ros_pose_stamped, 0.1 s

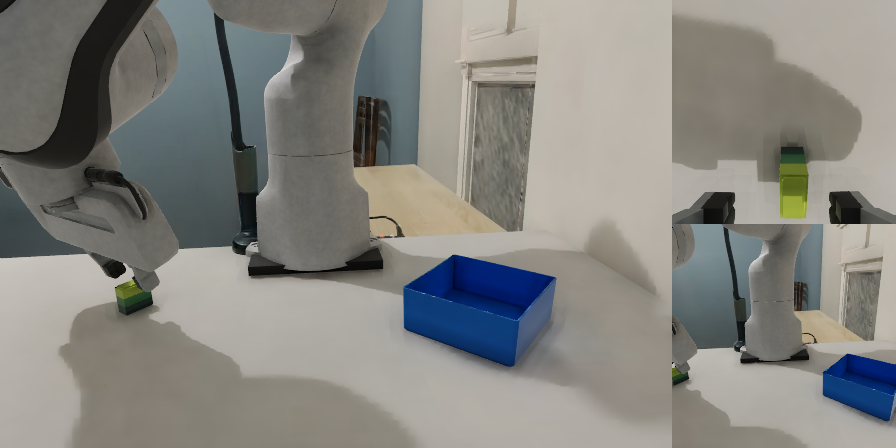R 136 -199 45, -23 22 -95, -65 -76 -2, 50. Camera 601 -3 233, -95 5 -30, 6 100 -3
pose: {position: {x: 0.1360, y: -0.1987, z: 0.0455}, orientation: {x: -0.927, y: 0.341, z: 0.146, w: 0.064}}
gripper: {position: 0.0499}

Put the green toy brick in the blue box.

pose: {position: {x: 0.1329, y: -0.2005, z: 0.0327}, orientation: {x: -0.928, y: 0.338, z: 0.150, w: 0.054}}
gripper: {position: 0.0495}
